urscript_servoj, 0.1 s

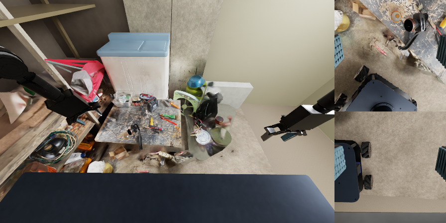R joints 18 -7 -113 96 106 17, 352 -492 461, 0 2 -100, 0 -100 -2, 84. L joints -18 10 -114 90 -92 106, 468 402 459, 28 1 -96, 62 -77 17, 84. Torso joints 135. Base. Camera 109 -2 923, 66 0 -75, 1 -100 0
servoj([0.3069, -0.1243, -1.9776, 1.6745, 1.8578, 0.3004]) # right
rq_move(0) # right
servoj([-0.3086, 0.1686, -1.9890, 1.5693, -1.5971, 1.8556]) # left
rq_move(0) # left
set_torso([0.135])
set_base([0.000, 0.000, 0.0000])

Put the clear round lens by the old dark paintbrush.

set_base([0.009, -0.001, -0.0152])
